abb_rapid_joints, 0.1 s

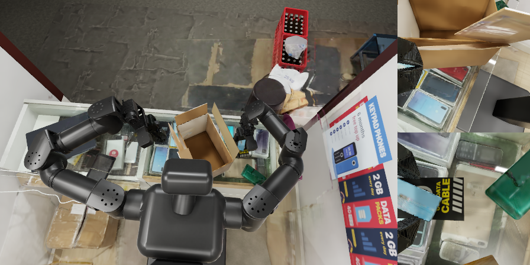R joints -77 -43 93 -69 44 -73 50, 406 -275 19, -14 -5 -99, -24 97 -1, 56. L joints -86 74 -74 -132 17 -7 -81, 308 136 293, -7 -37 -93, -42 85 -31, 0. Camera -50 -42 1289, 38 2 -93, 7 -100 1
T_ROB_R: MoveAbsJ [-76.7,-42.6,92.6,-68.5,43.8,-73.0,50.0], vmax, fine, tool0;
T_ROB_R: g_MoveTo 56.3;
T_ROB_L: MoveAbsJ [-86.4,73.5,-74.1,-131.9,16.8,-7.4,-81.1], vmax, fine, tool0;
T_ROB_L: g_MoveTo 0.0;

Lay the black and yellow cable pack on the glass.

T_ROB_R: MoveAbsJ [-77.4,-42.1,94.4,-68.5,45.1,-72.1,48.3], vmax, fine, tool0;
T_ROB_R: g_MoveTo 45.0;
